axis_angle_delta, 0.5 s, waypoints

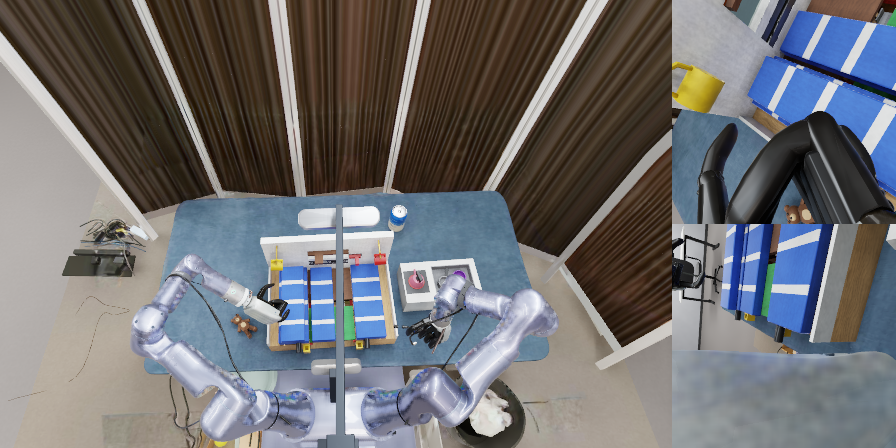R 223 -232 169, 8 81 -57, 19 -58 -79, 29, tips -18 94 122, -33 118 145, -31 77 88, -46 80 76, -61 81 63. L 338 174 209, 64 -21 -74, -72 -48 -50, 88, tips 26 76 133, 41 151 141, 32 81 73, 48 82 65, 64 82 55. Camera -92 9 1389, 51 -2 -86, -3 -100 0

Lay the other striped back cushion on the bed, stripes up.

right position: 0.0 0.0 0.0; gripper: 3.5; thumb: 0.0 0.0 -0.1; middle: 0.0 0.0 0.0; little: 0.0 0.0 0.0
left position: 0.4 -1.3 -1.9; rotation: -0.26 0.51 0.82 33.6; gripper: 9.5; thumb: 0.0 0.0 0.0; index: 0.0 -0.1 0.0; middle: 0.0 0.0 0.0
